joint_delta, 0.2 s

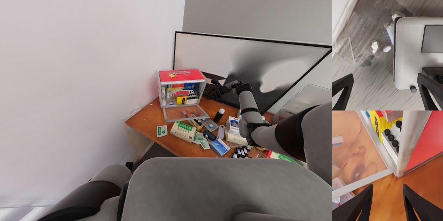R joints -25 18 14 -75 -26 11 -95, 639 -258 135, 23 68 -69, 94 -34 -3, 42. L joints 59 58 13 -129 53 49 19, 140 290 -187, 9 0 -100, 0 -100 0, 89. Torso joints 582. Base. Camera 66 61 569, 70 0 -72, 1 -100 1

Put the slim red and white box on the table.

R596567478277543572531506
